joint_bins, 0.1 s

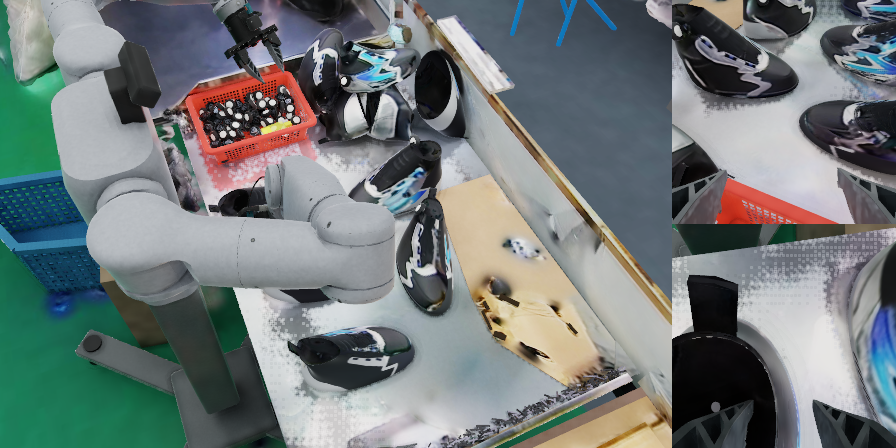R joints 7 -60 -36 -121 3 7 45, 225 -2 105, -12 24 -96, 22 95 21, 30. L joints 5 5 10 -88 -51 -2 -70, 349 368 233, 28 -69 -67, -93 -38 0, 57. Camera 67 -703 1146, 23 54 -81, 92 -38 0

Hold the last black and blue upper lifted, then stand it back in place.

131 130 129 126 130 127 130 93 128 128 128 128 128 128 128 179
